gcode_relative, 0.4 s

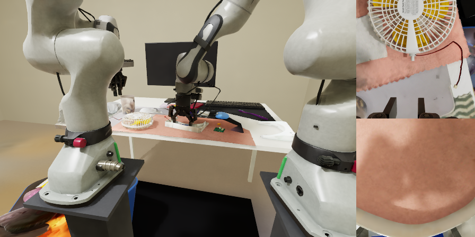R 384 88 7, -7 3 -100, -31 -95 0, 87. L 420 442 164, 0 0 -100, -94 34 0, 26. Camera -405 -28 333, 93 16 -33, 17 -99 0

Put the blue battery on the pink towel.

T1 G91 G1 X0.0 Y-0.6 Z0.5 A-0.2 B-0.2 C0.0 S39.6
T2 G91 G1 X0.0 Y0.0 Z0.0 A0.0 B0.0 C0.0 S26.2
